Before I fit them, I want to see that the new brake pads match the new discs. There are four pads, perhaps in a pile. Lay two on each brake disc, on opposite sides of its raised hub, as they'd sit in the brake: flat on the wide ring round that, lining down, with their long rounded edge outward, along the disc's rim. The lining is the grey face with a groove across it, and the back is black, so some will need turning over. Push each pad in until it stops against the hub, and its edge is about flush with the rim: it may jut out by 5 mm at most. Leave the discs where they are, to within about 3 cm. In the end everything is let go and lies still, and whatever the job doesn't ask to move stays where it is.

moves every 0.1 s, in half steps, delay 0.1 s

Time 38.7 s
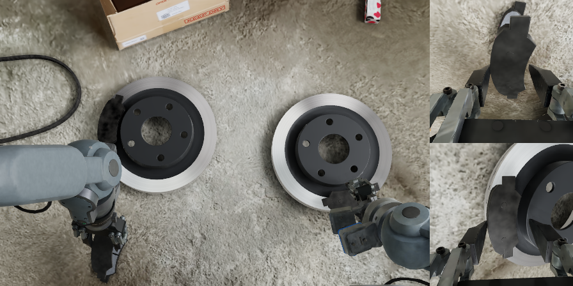C578 R565823293489593534470464589054e638699233 L444815266495594468599500484047e414661273

R500500523 L501500496e514494510
R500498516e488516476 L498500501
R500498515e486518467
R505496504
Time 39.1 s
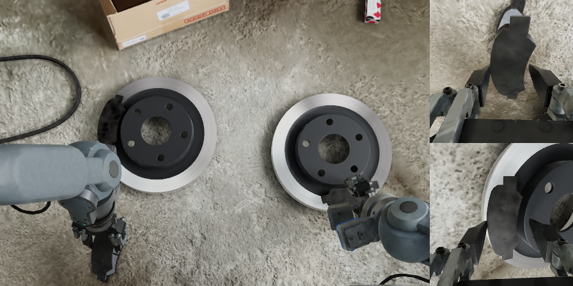C578 R565824294490594533470466589055e637701232 L444815265495594467599500484047e415660274

R510496493
R510492486
R511490482e499496460
R508470488e501490459
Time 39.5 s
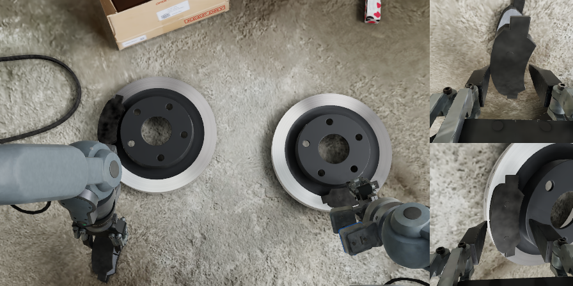C578 R565823293489593535470464588054e637700229 L444815265495594467599500484047e415660274

R505456489
R502464499
R502472501e499496473
R503472497e495498465
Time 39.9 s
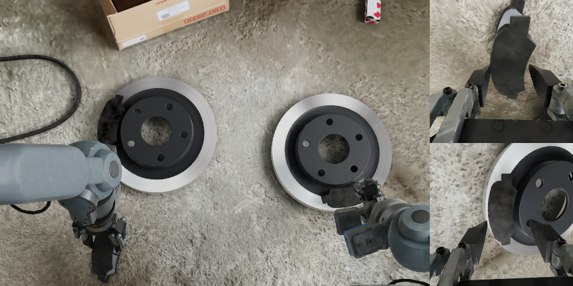C578 R566816292489593535470463588054e638697224 L444815265495594467599500484047e415660274

R503472497
R502478499
R504482499e492502471
R504484499e486508461
